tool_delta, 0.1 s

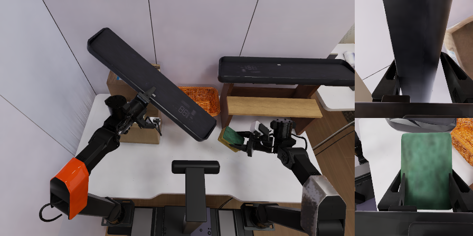R 220 691 352, -87 35 36, 41 9 91, 51. L -107 562 487, 45 16 88, -48 87 9, 53. Camera 901, 0 84 55, 100 1 0

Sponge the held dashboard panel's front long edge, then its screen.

R476493537510486494459 L447499507492485489459
